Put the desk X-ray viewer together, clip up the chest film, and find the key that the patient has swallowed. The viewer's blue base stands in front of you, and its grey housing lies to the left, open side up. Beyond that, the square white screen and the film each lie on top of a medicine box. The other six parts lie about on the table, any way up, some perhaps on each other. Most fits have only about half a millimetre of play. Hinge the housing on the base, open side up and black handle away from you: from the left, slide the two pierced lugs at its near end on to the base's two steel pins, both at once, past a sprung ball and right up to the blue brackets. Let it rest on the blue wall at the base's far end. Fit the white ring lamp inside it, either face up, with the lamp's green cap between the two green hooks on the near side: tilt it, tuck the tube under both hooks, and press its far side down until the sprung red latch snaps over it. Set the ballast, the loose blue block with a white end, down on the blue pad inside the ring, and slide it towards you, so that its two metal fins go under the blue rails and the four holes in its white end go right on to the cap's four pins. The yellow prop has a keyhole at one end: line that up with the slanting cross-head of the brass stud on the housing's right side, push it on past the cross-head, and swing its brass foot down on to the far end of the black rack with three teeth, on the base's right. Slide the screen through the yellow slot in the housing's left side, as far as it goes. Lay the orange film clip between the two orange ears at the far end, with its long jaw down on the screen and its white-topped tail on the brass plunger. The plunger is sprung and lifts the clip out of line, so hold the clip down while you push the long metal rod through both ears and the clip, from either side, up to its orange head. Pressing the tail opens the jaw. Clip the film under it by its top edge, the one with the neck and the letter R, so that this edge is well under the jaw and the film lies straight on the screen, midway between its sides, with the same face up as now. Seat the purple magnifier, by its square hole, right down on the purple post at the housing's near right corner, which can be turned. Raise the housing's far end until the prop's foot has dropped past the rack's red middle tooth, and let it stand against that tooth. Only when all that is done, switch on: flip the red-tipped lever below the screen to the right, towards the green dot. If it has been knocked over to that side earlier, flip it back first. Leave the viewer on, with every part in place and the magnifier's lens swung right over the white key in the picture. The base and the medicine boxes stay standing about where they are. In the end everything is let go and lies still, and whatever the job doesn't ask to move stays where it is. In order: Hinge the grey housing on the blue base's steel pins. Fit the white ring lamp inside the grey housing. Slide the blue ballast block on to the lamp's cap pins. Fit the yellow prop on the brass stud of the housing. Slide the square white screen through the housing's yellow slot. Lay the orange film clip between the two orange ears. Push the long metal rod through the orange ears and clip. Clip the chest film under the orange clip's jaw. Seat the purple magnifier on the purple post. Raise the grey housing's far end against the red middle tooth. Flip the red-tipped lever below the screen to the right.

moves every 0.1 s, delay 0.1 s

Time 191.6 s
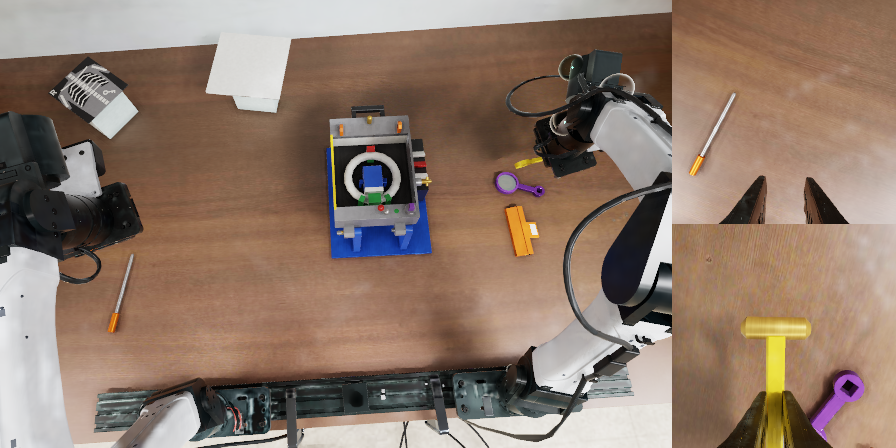C572 R598683342521595523526517405007 L423643297487594532593500536018

R467479498507471492494
R467479498508471492494
R466479498508471492494
R466479497508471491494
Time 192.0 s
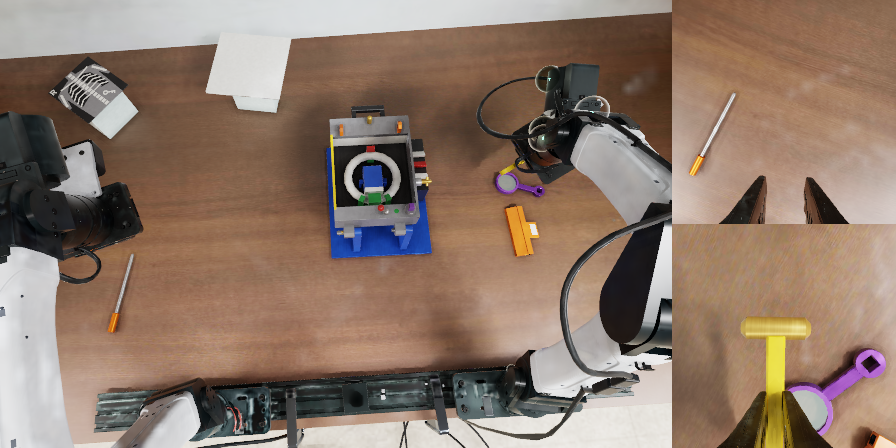C572 R588680341520591536553521418007 L423643297487594532593500536018

R465480498508472491494
R465480498509472491494
R466481497509472490494
R466481496509473490494
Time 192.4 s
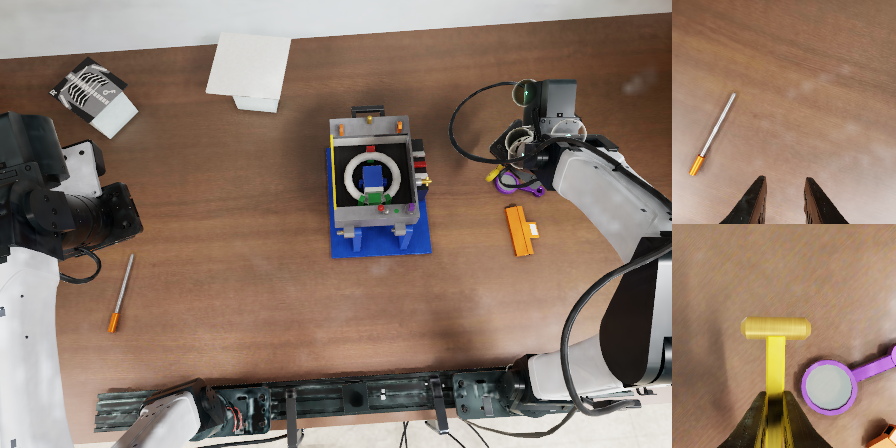C572 R578678341516586548574521436007 L423643297487594532593500536018

R466481496509473489494
R466481496510473489494
R466481496510473488494
R466481496511474488494
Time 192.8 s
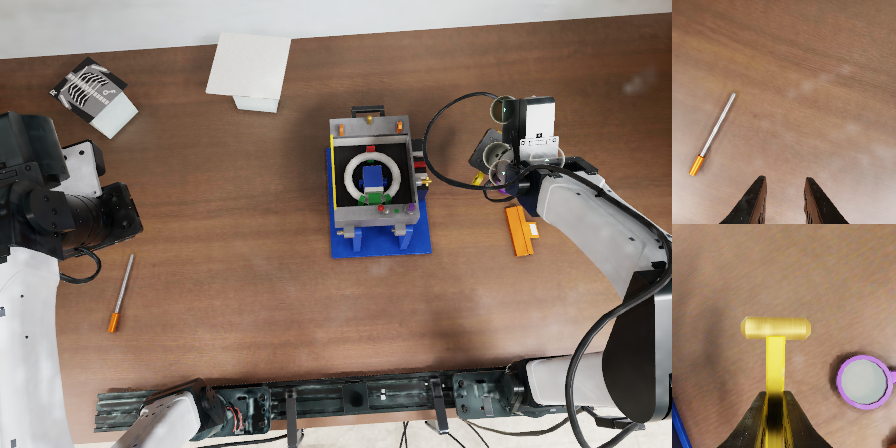C572 R568676340511580559589518458007 L423643297487594532593500536018

R466481496511474488494
R467482495511475487494
R468482495511476487494
R477484496509482490494
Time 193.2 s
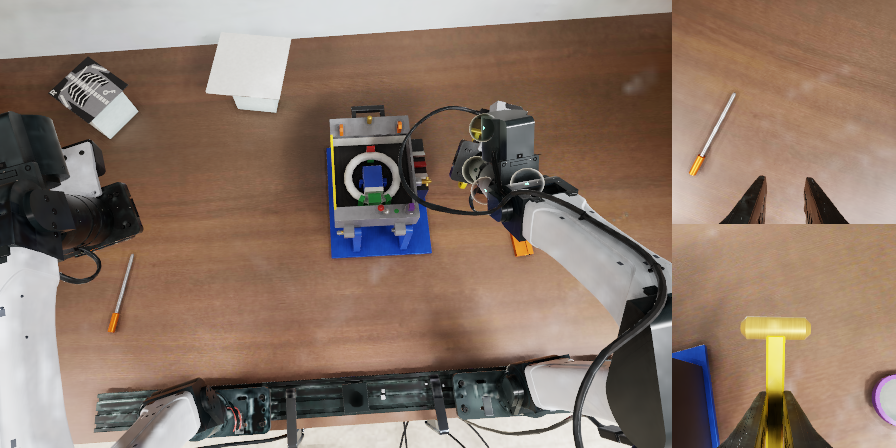C572 R559674340504574567597513480007 L423643297487594532593500536018

R480485496507486492494
R481485497507488493494
R480484497508488494494
R484485497507490495494
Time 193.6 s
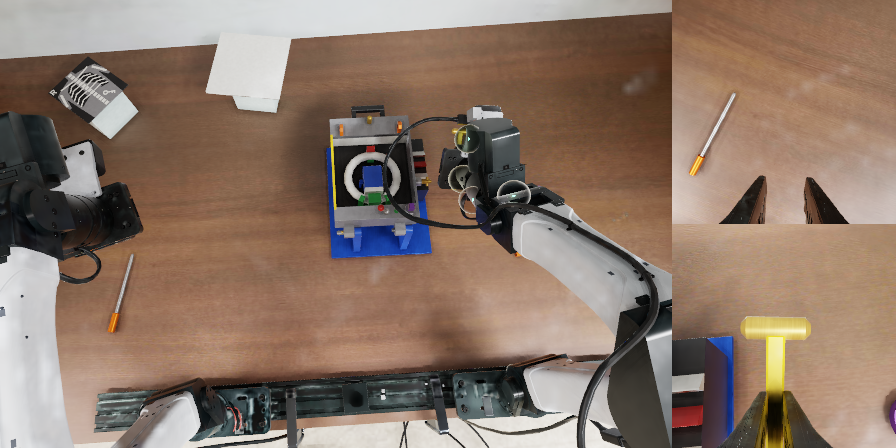C572 R553673340500570571600506495007 L423643297487594532593500536018

R487486497505493496494
R487486497504495497494
R487486498505496498494
R487486498505496499494
